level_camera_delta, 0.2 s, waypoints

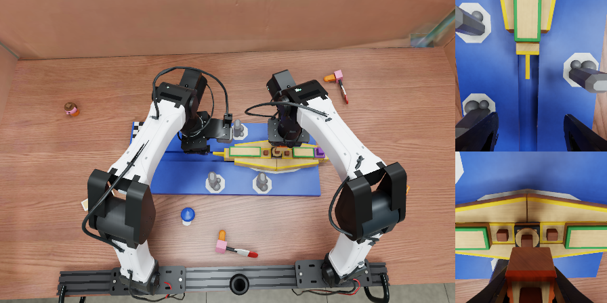R 151 772 320, 1 100 1, 100 -1 -2, 31. L -66 768 316, 23 97 -1, -2 -1 -100, 57. Camera 909, 0 93 36, 100 0 0

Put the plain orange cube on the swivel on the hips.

R499507500498500499486 L500500500500500500501
